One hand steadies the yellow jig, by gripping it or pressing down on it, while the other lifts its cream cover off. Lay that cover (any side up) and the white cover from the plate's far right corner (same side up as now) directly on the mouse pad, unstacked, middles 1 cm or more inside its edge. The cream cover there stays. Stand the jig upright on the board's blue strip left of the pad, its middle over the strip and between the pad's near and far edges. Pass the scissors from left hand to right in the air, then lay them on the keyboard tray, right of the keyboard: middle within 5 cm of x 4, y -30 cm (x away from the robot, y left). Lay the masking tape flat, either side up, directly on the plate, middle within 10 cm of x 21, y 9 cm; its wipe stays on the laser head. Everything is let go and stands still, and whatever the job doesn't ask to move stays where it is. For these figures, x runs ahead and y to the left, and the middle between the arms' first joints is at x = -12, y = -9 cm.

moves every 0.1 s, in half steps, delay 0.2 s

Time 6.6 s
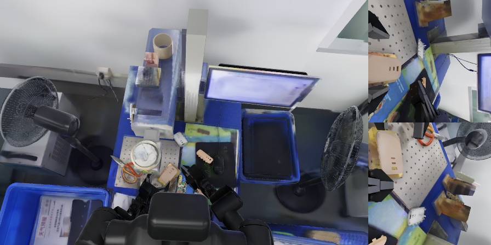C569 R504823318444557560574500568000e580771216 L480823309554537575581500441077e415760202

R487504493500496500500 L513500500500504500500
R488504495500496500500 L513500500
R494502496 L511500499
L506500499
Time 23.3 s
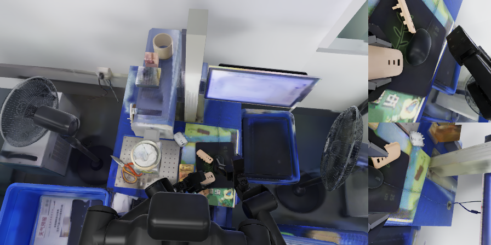C569 R556813331479557579597500525090e595760209 L533834308570564532542501409052e429778241

hold
hold
hold
hold
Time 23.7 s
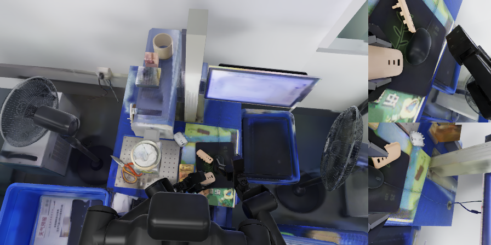C569 R556813331479557579597500525090e595760209 L534834307570564532541500409052e429778241

hold
L499500498498498501520
L499500498498498501520
L503498501500500500517
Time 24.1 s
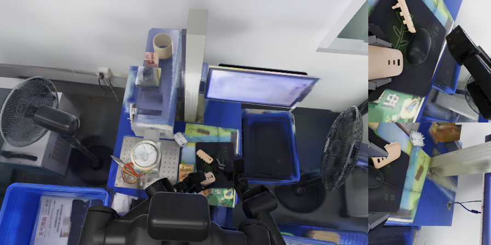C569 R556813331479557579597500525090e595760209 L533834307570564532542500409053e429778241

L503498501500500500505
hold
hold
hold
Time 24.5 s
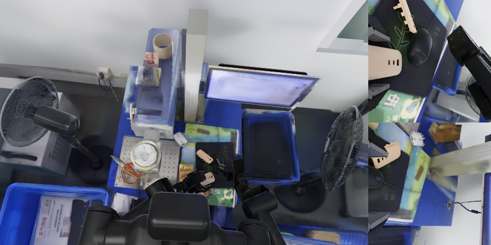C569 R556813331479557579597500525090e595760209 L533834307569564532542500409070e428778241

L493470499504500491500
L486440498507500483500
L479450497506500486500
L459470494506494490500
L439478490504490491500
L430484486503488492500
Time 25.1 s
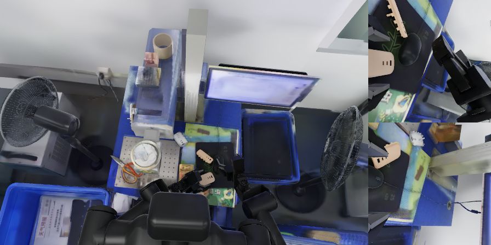C569 R556813331479557579597500525090e595760209 L531825307575556535542500409070e423776237

L427492490502488495500
L424504487501488497500
L422508488502486499500
L450506490500490500500
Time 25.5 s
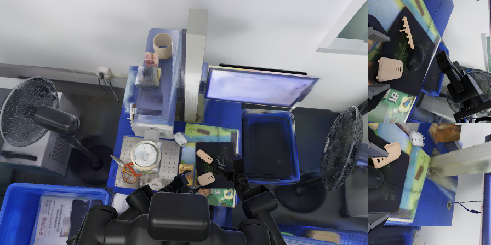C569 R556813331479557579597500525090e595760209 L520821305576550542548500413070e414772230

L450506490500490500500
L436502492502486499500
L420510489500482500500
L449506492500488500500
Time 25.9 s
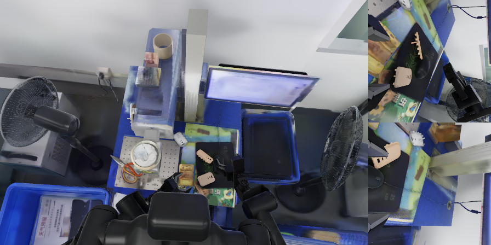C569 R556813331479557579597500525090e595760209 L507821303572549550557500418070e406766222

L449508492498486501500
L436506497500478500500
L427510492498476501500
L428512494496470502500
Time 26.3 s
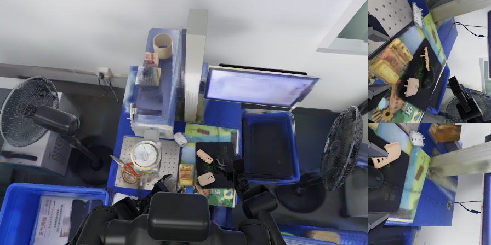C569 R556813331479557579597500525090e595760209 L495822302566548558566500425070e402761216

L426512499497464504500
L433510500496462502500
L438510502495462503500
L439510504495462503494
